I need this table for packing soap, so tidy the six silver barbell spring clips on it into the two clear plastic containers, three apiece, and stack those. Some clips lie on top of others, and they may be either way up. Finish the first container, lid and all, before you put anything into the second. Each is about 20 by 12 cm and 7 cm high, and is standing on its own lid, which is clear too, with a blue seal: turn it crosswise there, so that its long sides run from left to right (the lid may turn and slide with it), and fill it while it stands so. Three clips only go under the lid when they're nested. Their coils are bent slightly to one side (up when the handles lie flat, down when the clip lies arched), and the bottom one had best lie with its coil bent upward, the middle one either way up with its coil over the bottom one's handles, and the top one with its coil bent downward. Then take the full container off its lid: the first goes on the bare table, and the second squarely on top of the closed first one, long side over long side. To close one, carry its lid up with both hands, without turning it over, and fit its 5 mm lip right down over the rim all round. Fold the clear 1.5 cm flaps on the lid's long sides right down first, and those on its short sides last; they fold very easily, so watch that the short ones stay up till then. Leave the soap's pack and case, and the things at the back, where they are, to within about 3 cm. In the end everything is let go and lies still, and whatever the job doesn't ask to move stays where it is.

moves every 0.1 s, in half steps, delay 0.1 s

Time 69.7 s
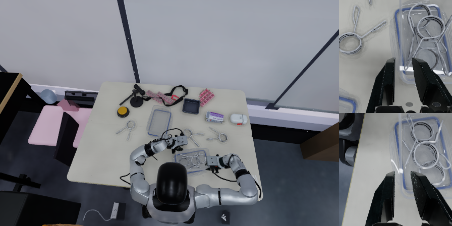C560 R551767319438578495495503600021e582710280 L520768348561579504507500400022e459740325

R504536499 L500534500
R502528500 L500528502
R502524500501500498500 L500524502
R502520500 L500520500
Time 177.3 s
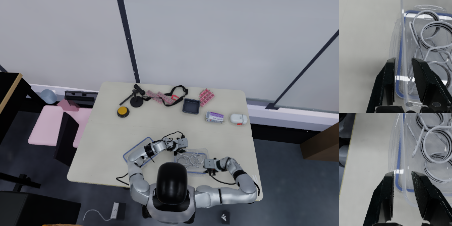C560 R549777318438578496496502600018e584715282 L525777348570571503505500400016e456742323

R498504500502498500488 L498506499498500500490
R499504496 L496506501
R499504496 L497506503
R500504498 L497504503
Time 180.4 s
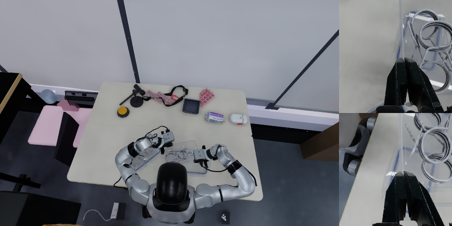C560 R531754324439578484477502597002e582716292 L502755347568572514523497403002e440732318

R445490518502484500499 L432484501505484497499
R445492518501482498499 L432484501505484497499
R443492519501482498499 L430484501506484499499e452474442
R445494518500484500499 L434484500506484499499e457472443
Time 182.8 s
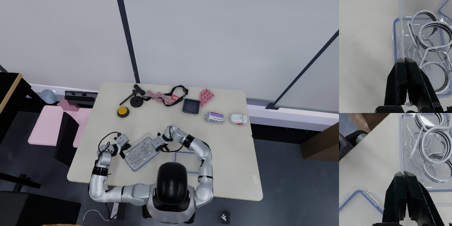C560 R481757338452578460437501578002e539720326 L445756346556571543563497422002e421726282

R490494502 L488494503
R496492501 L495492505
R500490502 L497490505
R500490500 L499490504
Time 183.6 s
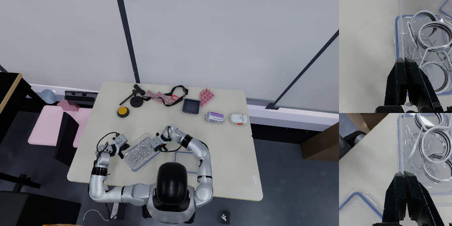C560 R480757338452578460437501578002e537720326 L443757346556571543563497422002e421727282

R502496500 L500496502
hold
hold
hold
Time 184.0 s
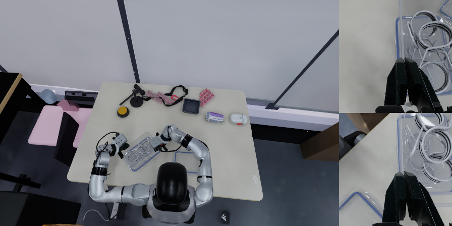C560 R480757338452578460437501578002e537720326 L443756346556571543563498422002e421727282

R500506502 L499508502502498501499
R501514504500498500499 L499514502
R501518506 L499518502
R500522502 L498522500498498500499
R499522502 L498522499
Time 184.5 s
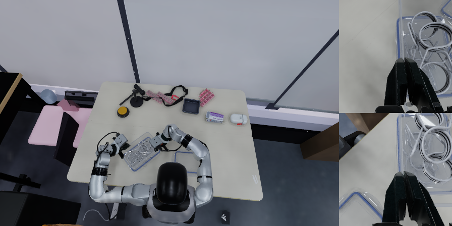C560 R480758339452577459437501578002e537721326 L444758347556570544563499422002e421727282

R498522500 L498522499
R498522500 L498522499
R498516500 L498518499
R498510500 L498512499
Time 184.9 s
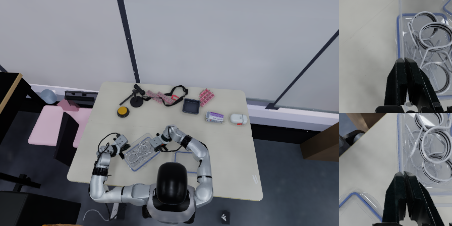C560 R480761339452577459437502578002e536722326 L444760347556570544563498423002e421728282

R498508500502498500523 L498508499498498500523
R498506500502498500523 L498508499498498500523
R495506503504498501516 L501508496496500499516
R492504502 L502508493
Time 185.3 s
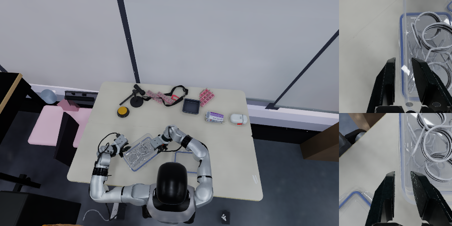C560 R481761339453577458436504577022e536723326 L443760348554570546564501424022e422729282

R494502501 L502508493
R496502501 L501504496
L501504498
hold
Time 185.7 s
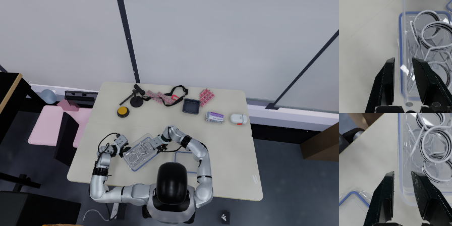C560 R480761339453578459436502577023e536723326 L443761347555571545564499423023e422729282

hold
hold
hold
R500474500 L502472500
R500446500 L502446500
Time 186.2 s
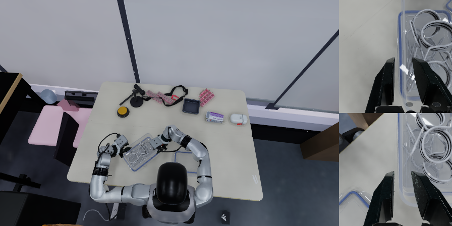C560 R480761339453578459436501577023e537722326 L443761347555571545564499423023e422728282

R527440510501508506500 L528434503503506495500
R551448516502516514500 L557440504505512488500
R549466514502514514500 L556460502505512488500
R547480498502512514500 L562476499503514487500
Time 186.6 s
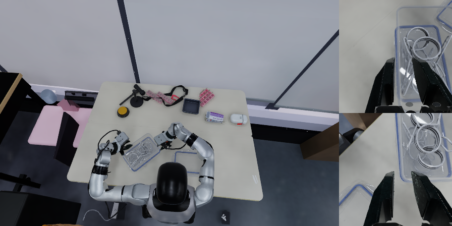C560 R487754342448578464441498581023e544719325 L448751348558568545562499421023e422725284

R556486492502514516500 L572482500501516487500
R577488493504520517500 L585482501502520485500
R545488489503510514500e563492472 L561492497498514490500
R540494479503510514500e561496466 L561502495496514491500
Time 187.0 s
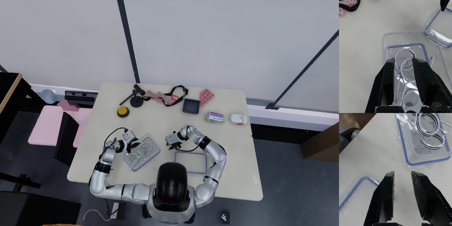C560 R499753343439575472451492587023e558720321 L460747349567562541554497416023e422724287

R549504473503512514500 L570500499498516492500
R571510470504520516500 L584500499497520488500
R541500475505510513500 L559510495494512491500
R534504473508510515505 L558522493490512494500
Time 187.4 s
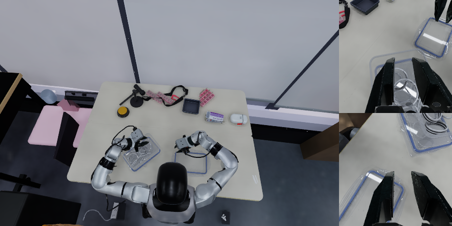C560 R510755339433572480461488591023e570720312 L472744350574557535545496411023e423724293

R538514470508512516505 L565520496493514496500
R557524463506520517500 L584516499495520495500
R532510471507510513500 L555522498494512500500
R528514470507512513500 L551526499492512502505
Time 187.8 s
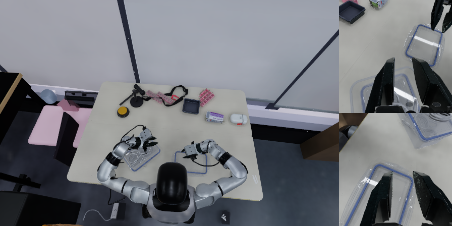C560 R520760333426567491472483595027e579720299 L486746350580554525535491407023e427729302

R533526467508514515500 L558528502495512503505
R549540459508520515500 L575528504494518501500
R529528470507512511500 L549526504495510503500
R525530469509512510500 L547530505493510506500
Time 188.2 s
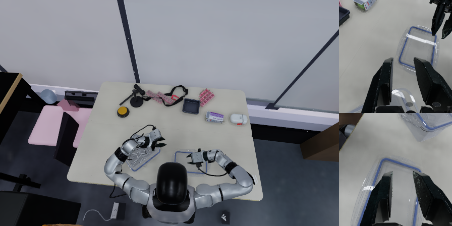C560 R527766327422562501483478596027e583719290 L497751349582555515526488404028e433733310

R527542466507516513500 L555534505494512508500
R540556455507522513500 L571540505494518510500
R527536468506514509500 L547532505496512509500
R527540468506514507500 L542538504495512512500
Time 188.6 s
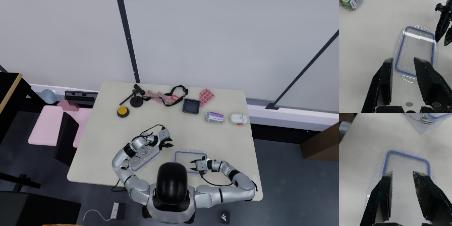C560 R531773322419557511494473596027e584719285 L506756350581558508520486403028e439735317

R527550466504518509500 L548542502495514512500
R533566452503522512500 L563550503493518514500
R524546465504516507500 L543536506497512511500
R515524478501508504500 L540542504495514514500
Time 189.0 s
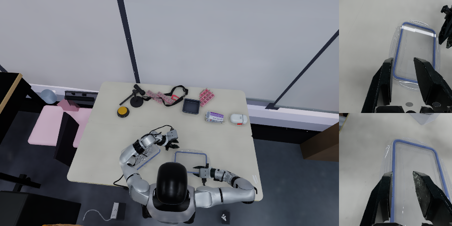C560 R535781317417552522506469595027e584722283 L515763350577563498513482402028e448737322

R506508490 L543548506493516514500
R503506489 L550556504494518516500
R503506489 L534544506497512513500
R503506489 L524538506499510513500
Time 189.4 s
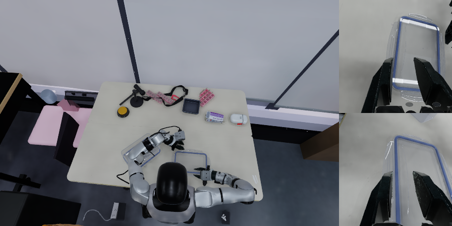C560 R536782316417550525508467594027e585724283 L522772350572569488506477403028e458737326

R503506489 L522530507499510511500
R502504491 L524528504499512511500
R501502496 L518524506501510510500
L514520505500508508500
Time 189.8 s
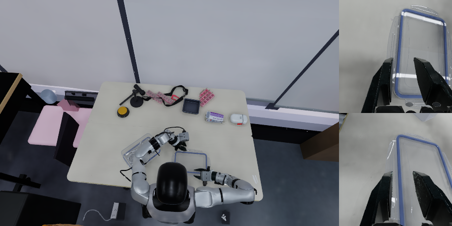C560 R536783315417550524509469595027e585724283 L526778350567573482502474403028e466737327

L513514503501508506500
L513510503501506506500
L513508503503508505500
L513508501501508506500
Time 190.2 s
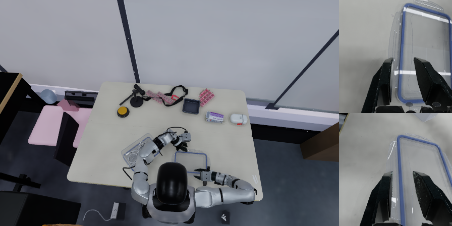C560 R536783315417550524509469595027e585724283 L528782351563575479501473404028e471737327

L511508503503508505500
L509502502503506503500
L505498503
L504494501
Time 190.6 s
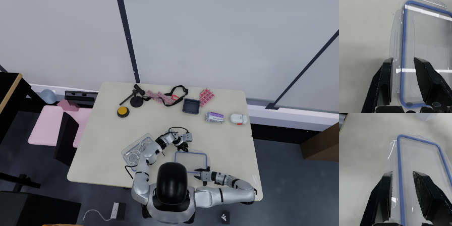C560 R536783315417551524509469595027e585724283 L529784351561576478500472404028e474737326

L506492500
L506492500504504501500
L506492500
L504496499
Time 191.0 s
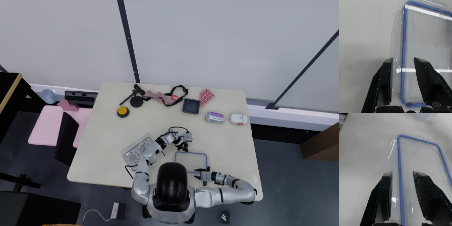C560 R536783315417551524509469595027e585724283 L529784351561576478500472404028e475737327

L504498499
hold
hold
hold
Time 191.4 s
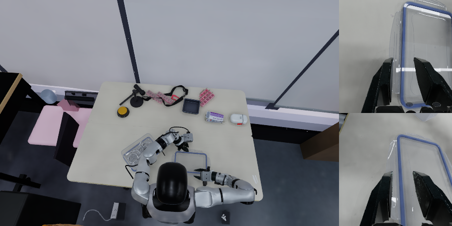C560 R536783315417551524509469595027e585724283 L530783351561576478498473404028e475737327

hold
R501514498502498500500 L500514500
R503524497 L500524502
R504526499 L499528502
R504522501 L496528501
R502518500502498500500 L496524499
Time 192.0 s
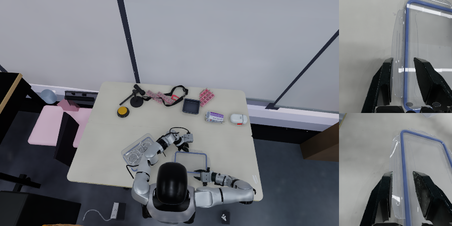C560 R537786314417551523508469595027e584726283 L530786351561576478498474403028e477738326

R502518500 L498522499500498500500
R502516500 L498520499
R502516500 L498522499
R502516500 L498522499
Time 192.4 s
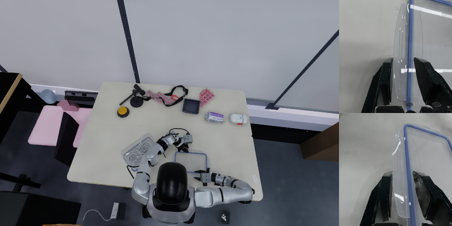C560 R537790314417551523507468595027e584729284 L530789351561576479499474403028e477739325

R500512500 L496518499
R499506502 L496510499
R500504502 L497506497
R500504500500500498473 L499506494498500500472
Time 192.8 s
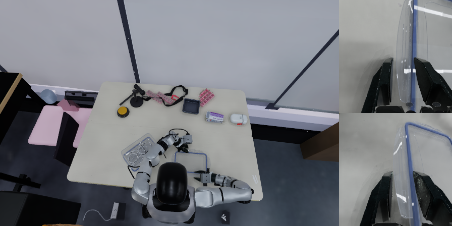C560 R537791314417550523507468594027e584731284 L530791352562576480500475403028e478740325

R500504500500500498473 L499504496498500500472
R500502500500500500485 L497504497498500500485
R500502500500500500486 L497504497498500500486
R500502500500500500486 L498504499498500500486
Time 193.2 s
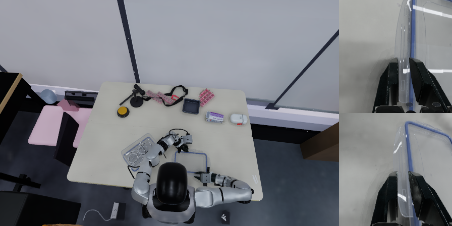C560 R537791314417551524507468594015e584731284 L530791351562576479499475403015e478740325

L498504499498500500486
L498504499
L498504499
L498504499
L500504498
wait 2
